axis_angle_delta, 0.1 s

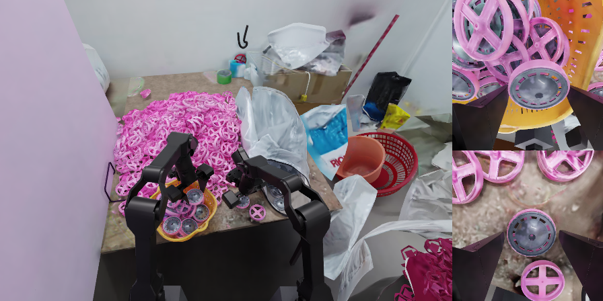R 378 -49 36, 13 10 -99, 61 -79 1, 64. L 338 133 105, -20 -18 -96, 70 -71 -1, 63. Camera -124 31 836, 69 -1 -72, 0 -100 2

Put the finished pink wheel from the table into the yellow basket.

right position: 0.0 0.0 0.7; gripper: 2.4
left position: 0.0 0.0 -0.4; rotation: 0.01 0.48 0.87 0.3; gripper: 5.7
